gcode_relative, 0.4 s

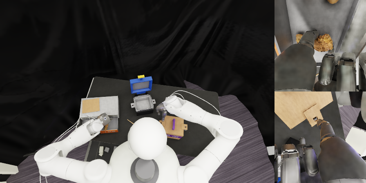R 390 -141 170, -41 -9 -91, -87 -26 42, 55, tips -47 -66 205, -45 -133 203, -23 -72 106, -6 -78 95, 15 -80 89. L 379 304 30, 19 28 -94, 83 -56 0, 44, tips -48 72 200, -47 130 201, -18 76 104, 0 81 93, 21 83 87. Camera 10 32 1243, 48 1 -88, 2 -100 0

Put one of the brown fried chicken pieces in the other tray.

T1 G91 G1 X0.0 Y0.0 Z0.0 A0.0 B0.0 C0.0 S57.2
T2 G91 G1 X-0.6 Y0.5 Z0.6 A0.1 B-0.1 C-0.1 S0.0
T2 M100 (thumb) 3.7 8.2 -1.8
T2 M100 (index) 2.6 -7.0 -1.1
